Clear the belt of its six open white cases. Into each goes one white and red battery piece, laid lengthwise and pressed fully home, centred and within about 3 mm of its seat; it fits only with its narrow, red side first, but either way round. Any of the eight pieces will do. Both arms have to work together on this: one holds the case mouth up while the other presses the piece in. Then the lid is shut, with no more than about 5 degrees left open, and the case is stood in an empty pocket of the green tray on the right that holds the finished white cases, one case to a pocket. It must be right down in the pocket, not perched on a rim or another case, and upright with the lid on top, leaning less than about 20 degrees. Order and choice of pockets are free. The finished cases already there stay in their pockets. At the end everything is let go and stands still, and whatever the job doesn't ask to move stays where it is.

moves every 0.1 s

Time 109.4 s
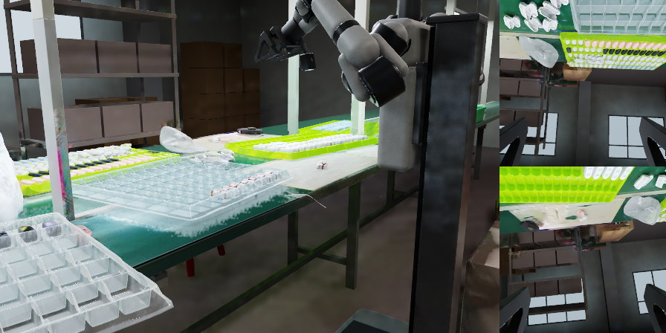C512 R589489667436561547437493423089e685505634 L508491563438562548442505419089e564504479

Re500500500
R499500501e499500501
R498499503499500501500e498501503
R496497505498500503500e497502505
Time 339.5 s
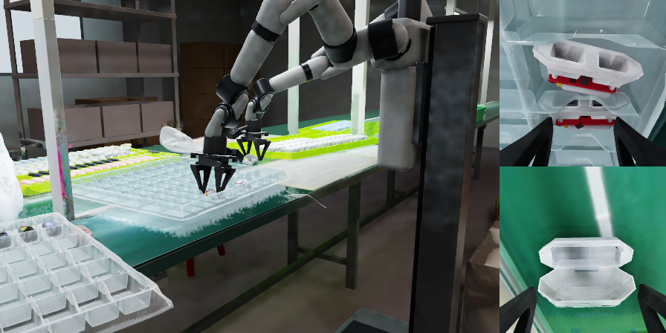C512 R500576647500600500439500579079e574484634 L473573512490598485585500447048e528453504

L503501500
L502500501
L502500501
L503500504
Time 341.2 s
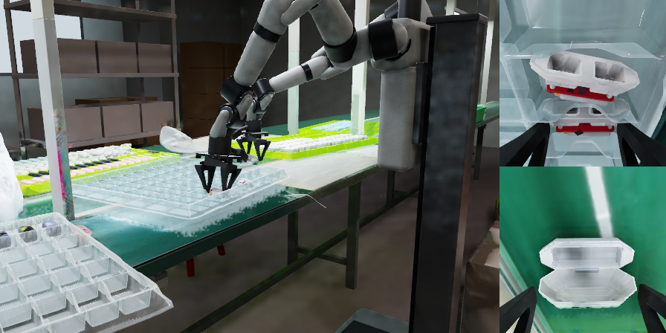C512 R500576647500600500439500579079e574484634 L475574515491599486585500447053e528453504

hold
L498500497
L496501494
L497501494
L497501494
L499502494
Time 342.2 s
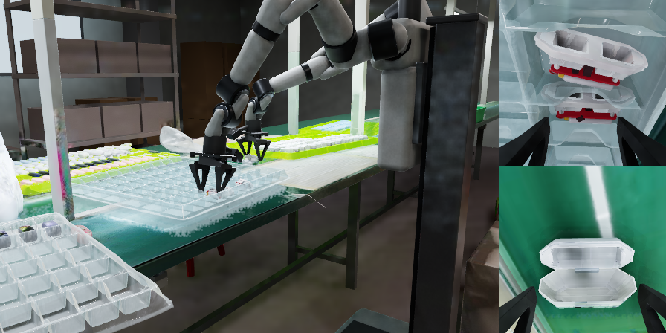C512 R500576647500600500439500579079e574484634 L472573513489598485585501448053e528453504

L504503499501501498495
L503503498500500499492
L504503498500500499492
L503503499500500499492
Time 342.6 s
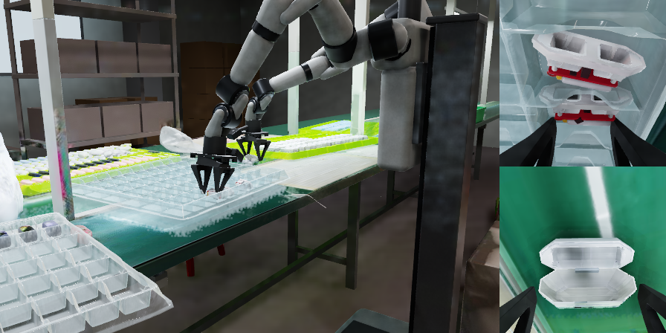C512 R500576647500600500439500579079e574484634 L472573512490598486585501447041e528453504

L502502499500500499492
L501501500500500499492
L501501500500500499492
L500500501500500500495
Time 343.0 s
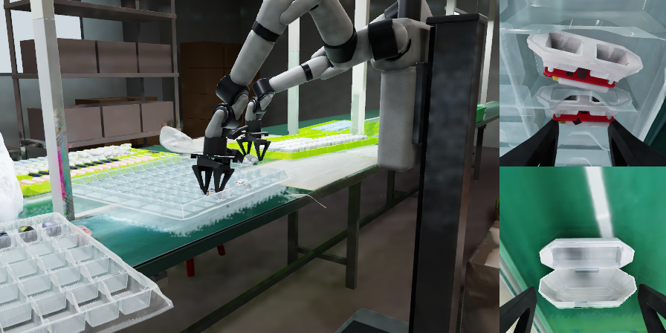C512 R500576647500600500439500579079e574484634 L473574512490598486585501447039e528453504

L501501500500500500506
hold
hold
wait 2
R501501501 L501497500500500500490
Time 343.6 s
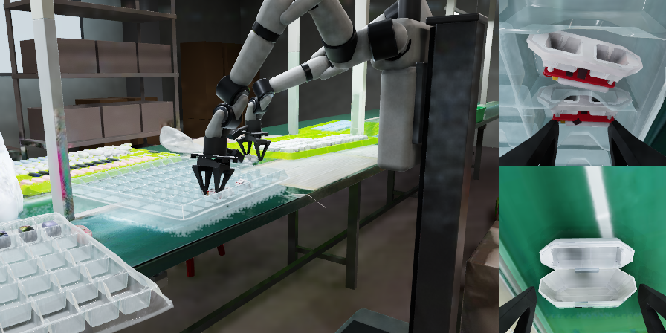C512 R500576647500600500439500579079e574484634 L473574512490598486585501447039e528453504

R502501501 L502494499
R502501502 L501481498
L502470500
R502501503501501500460 L503465515500504502490
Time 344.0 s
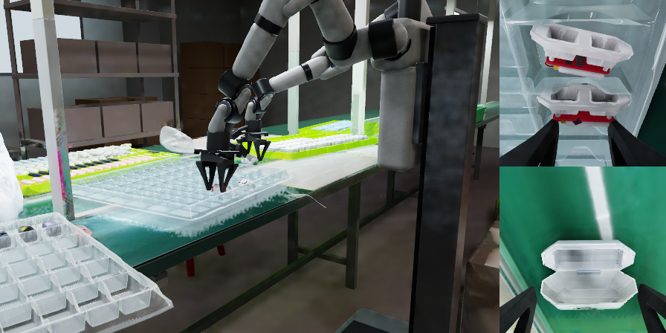C512 R500576646500600500438500579073e574484634 L475569512492599485585499447039e529448505

R502501503501501500460 L508468527500508502490
R502501502500501500460 L524482543501513501490
R502501501500501500460 L528490548500515502490
R502501501500501500460 L532494556500517502490
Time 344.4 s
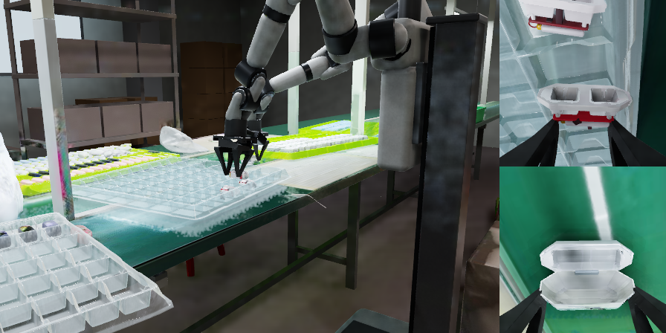C512 R500576646499600500438499579063e574484635 L486564526492599487576498435039e532441508

R502501501500501499460 L529493557500518503490e502499497
R502492501 L530494555500517502490e509530459
R501482500 L532495557501516501490
R501472500499499501490 L536495570504517501490e507563459
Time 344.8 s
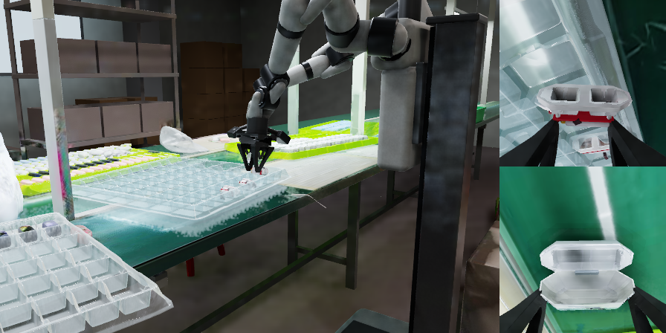C512 R501573646500600499439501579063e576483637 L501565545489598485557494418039e534452497

R498464501498499504490 L532488583506520503490e496553487
R503472500493497510490 L527485580506519504490
R508483500489496514490 L525488568504517504490
R513492502485497516490 L532494561502517501490
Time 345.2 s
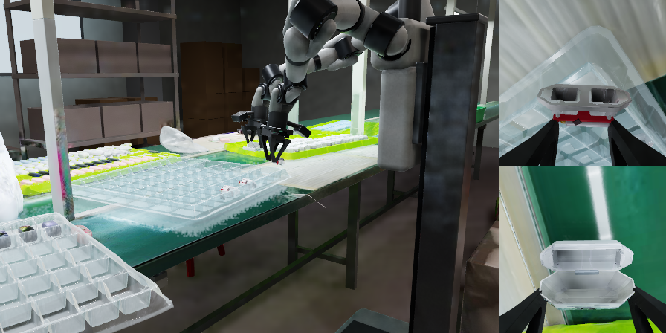C512 R502564642489599489435502576063e584478647 L513563569485599492537498407039e531469495

R514496501484497517490 L533496561502517501490
R515497497484496517490 L526502548502513501490
R514496495484496517490 L523510537501510500490e487519530
R512495495483496518490 L510520518500505500490e491507525
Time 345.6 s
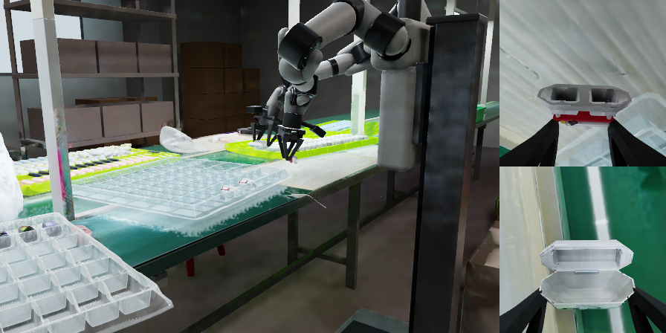C512 R508562640466586462429503570063e604483661 L527568588485599495518498402039e525485506

R513496496483496518490 L498521511
R514497495483496517490 L491514509503500503490
R514496493483496516490 L496515503
R514495491483495516490 L499509500e498497507
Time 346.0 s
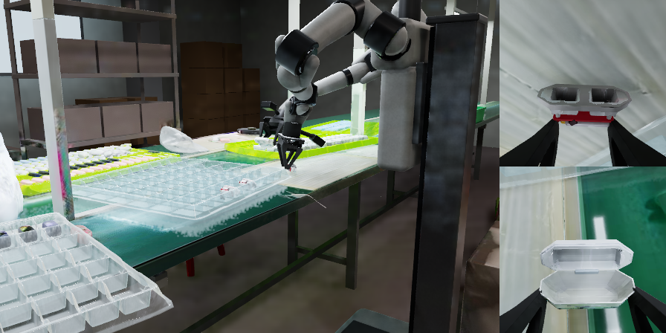C512 R512560637451564441424501565063e617489665 L525574591483599498517500401039e524488509

R514496490484495516490 L499503500e497492506
R518498487489497511490 L498498500500500500538
R522500484494499506490 L496498501500499501538
R513497489497499503490 L501493502500500501529
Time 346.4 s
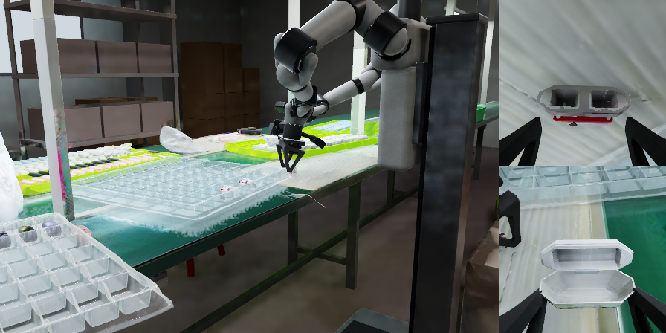C512 R520560632447549431421500561063e625494665 L526574591484599497517500401070e524487511

R503496497 L506486504500500501510
R498497501 L510483504
R498497501 L511482505e497485508
R498497501 L506489502e497486507
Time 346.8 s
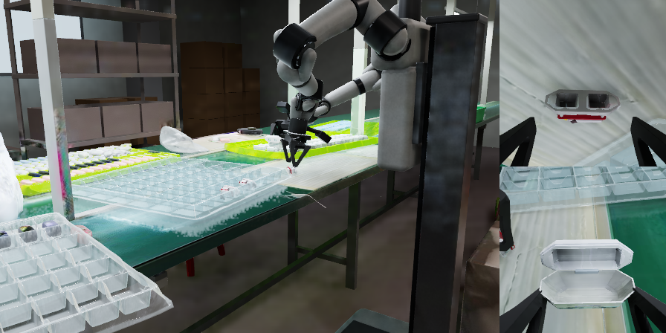C512 R520560631446548431421500561063e626494665 L531570591485599496517499401075e523484512

R498497501 L498492504
R498498501 L494495504
R499498500 L496497503
L496497503
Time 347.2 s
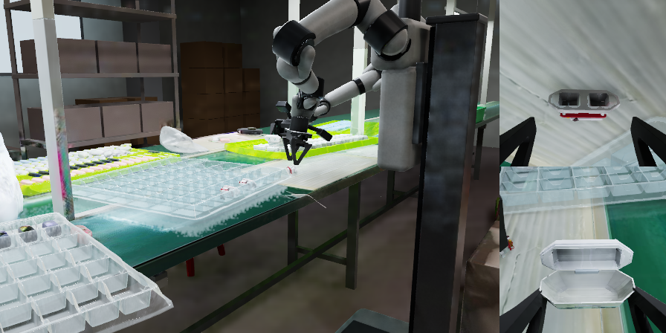C512 R520559631446548431421500561063e626494666 L531569592484599497516499401075e523483513

L496498502
L498499501
hold
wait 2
L500504499499501510500
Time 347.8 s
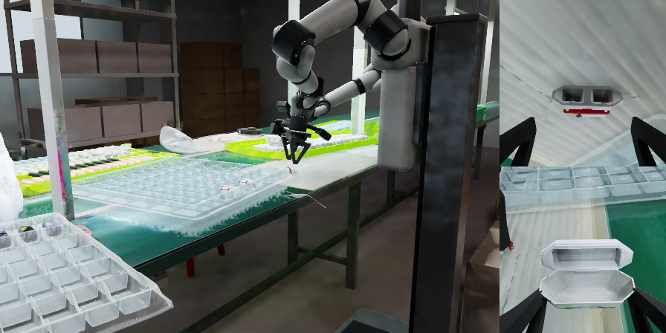C512 R520559631446548431421500561063e626494666 L530568592483599497517500401075e523483513

L502507499497502520500
L510511498495503522500
L508509502497504523500e494509551
L503506504498503519500e495503550
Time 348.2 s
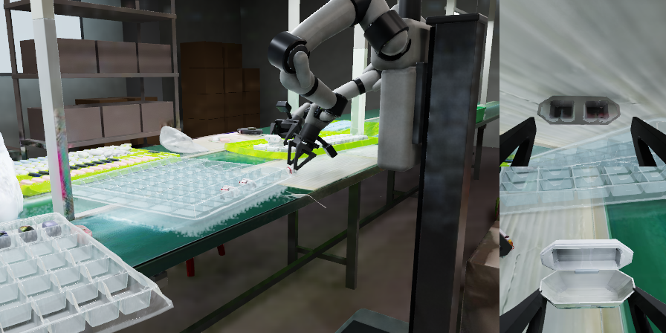C512 R520559631446548431421500561063e626494666 L530572591454589493516500401075e521487525

L504506505498504514500
L500505508501502508500
L504510500
L503507498e500499510
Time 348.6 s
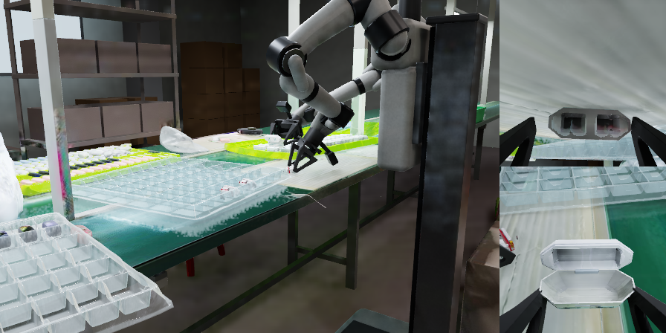C512 R520559631446548431421500561063e626494666 L530574593443582494512501401075e521489536

L503505497e500497509
L503501500499501500460
L502500500500500500460
L502501498499500500460
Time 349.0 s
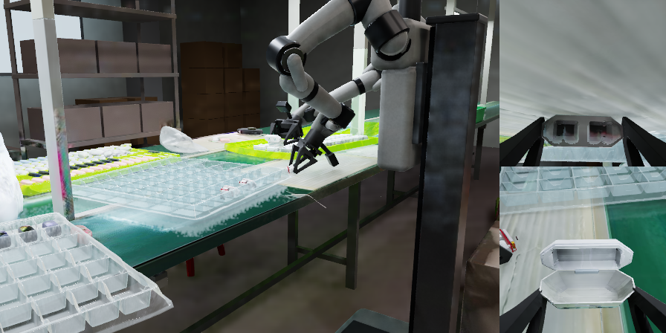C512 R520559631446548431421500561063e626494666 L531576592443582494513501401060e521489538

L502501497499500500460
L501501497499500500460
L501501498499500500460
L501492498
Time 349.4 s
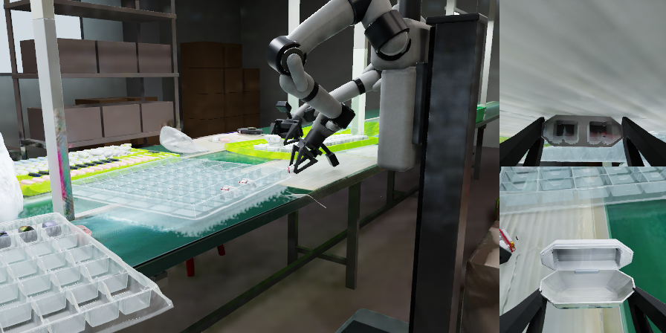C512 R520559631446548431421500561063e626494666 L531575592443582493513500401060e521488538

L501482498
L499470503502500498490
L496464504502498497490
L490469509506494491490e499469479
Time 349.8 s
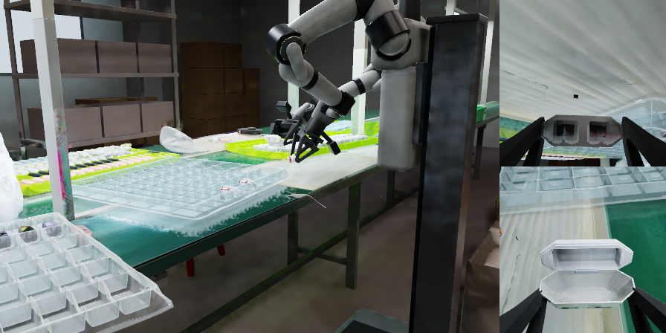C512 R520559631446548431421500561063e626494666 L532567591446584492514500401060e520482536

L487475516510492485490e500476470
L484479517512490482490
L485483514512489481490
L490489510511489479490
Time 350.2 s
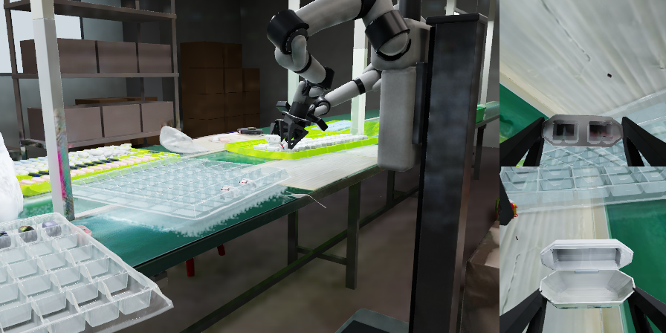C512 R520559631446548431421500561063e626494666 L526557599467594501528511405060e520476523

L491489510510489479490
L490487513511490479490e503496480
L490487513511490479490e502493485
L488485515512489480490
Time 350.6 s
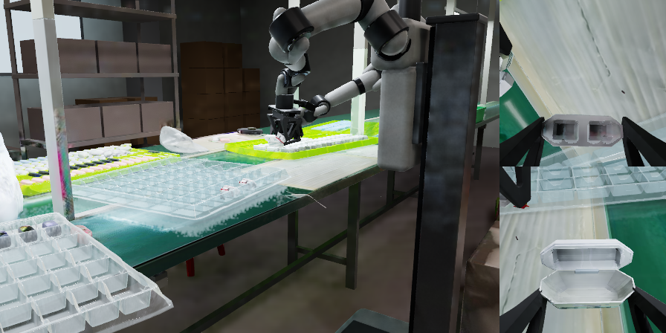C512 R520559631446548431421500561063e626494666 L523550606500599515547514413060e521475514

L484485515512488481490
L489488513511489480490
L488488514511489480490e500498495
L487486516512489480490e500498498
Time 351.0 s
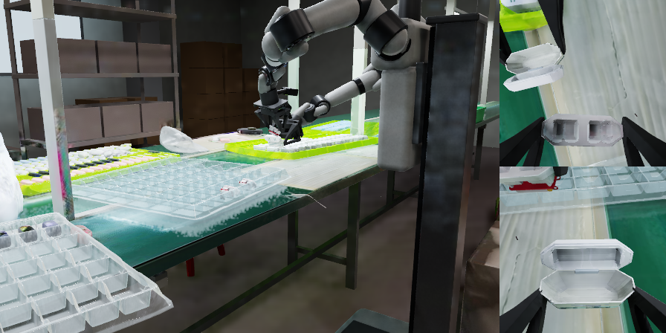C512 R520559631446548431421500561063e626494666 L519545611521593530562511422060e521476511

L484483516512489481490
L482479519513489482490
L486484516511489481490
L498492520508492485490
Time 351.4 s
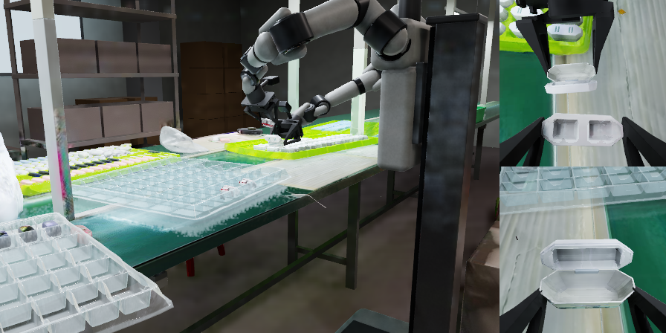C512 R520559631446548431421500561063e626494666 L514538617539579548575502434060e521477510

L506494527507494490490
L516502528505498495490
L515509524503499499490
L507516513
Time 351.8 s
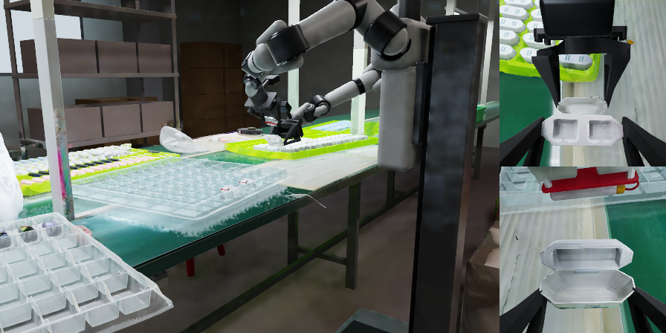C512 R520559631446548431421500561063e626494666 L517538626543572555578501437060e519483515

L504522505
L499516501
L499506502
L500498503
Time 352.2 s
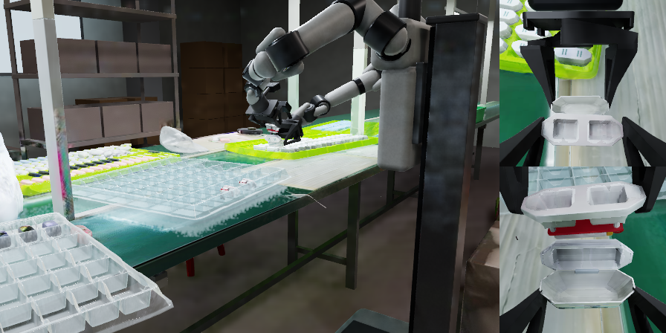C512 R520559631446548431421500561063e626494666 L518544627544572554579499438060e519487516

L500498503
L499498502
L499499502
hold
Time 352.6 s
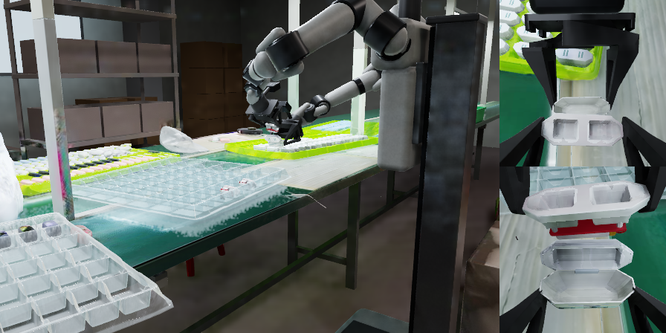C512 R520559631446548431421500561063e626494666 L518544627543572555579500438060e519487517

hold
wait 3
L505502506498499498490
L509503512497499496490
L510504514497499496490
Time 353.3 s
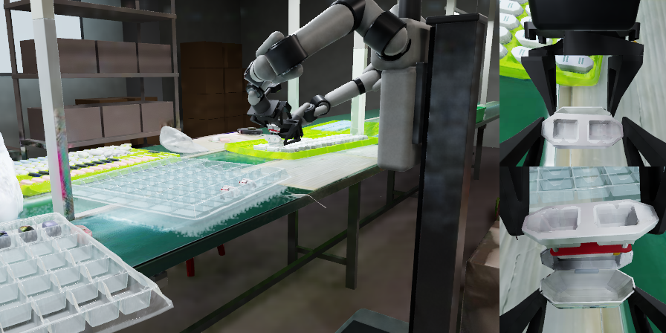C512 R520559631446548431421500561063e626494666 L520545631544571554579497439060e519489519

L509506510497499496490
L505508505498499498490
L502510502
L501512499
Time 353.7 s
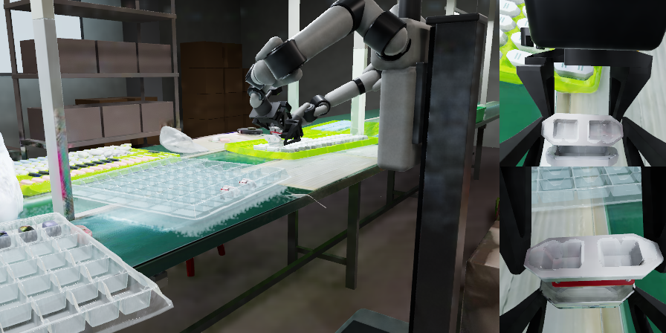C512 R520559631446548431421500561063e626494666 L521547633545571554580495440060e519492522

L501513499
L502509499
L501507500
L501507500
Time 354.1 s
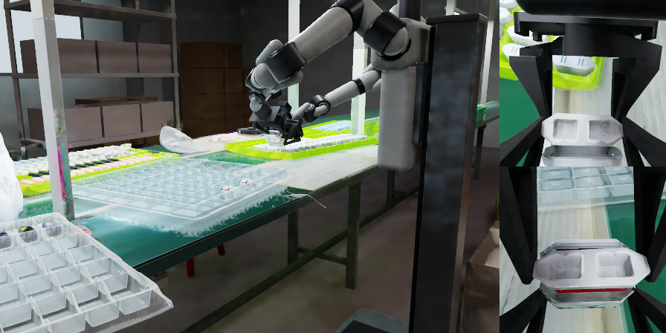C512 R520559631446548431421500561063e626494666 L521550633545571553580495440060e519493522

L501507500
L502507499
L502507500
L502508499
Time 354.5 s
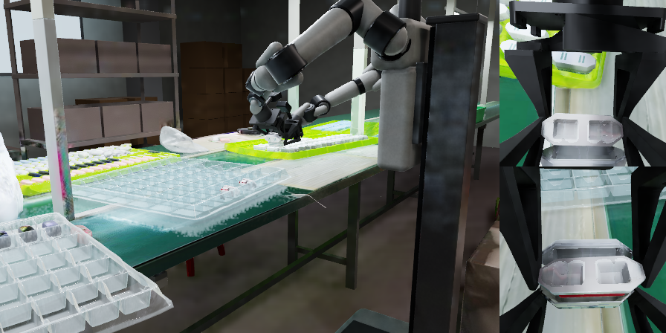C512 R520559631446548431421500561063e626494666 L521553633545571553580495440060e519494522

L502506499
L501503499
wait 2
L501503500
L501505500
